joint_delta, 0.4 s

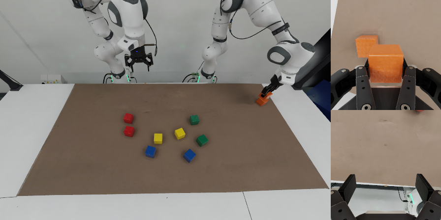R joints 45 -22 -8 -122 -3 99 35, 346 -143 289, 0 1 -100, 8 -100 -1, 87. L joints 31 -10 0 -135 1 127 11, 384 699 122, 0 3 -100, 40 -92 -3, 50. Camera 988 -29 792, -58 4 -81, 3 100 2

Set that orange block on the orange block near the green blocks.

R500500500500500500500501 L566530498529477491563460
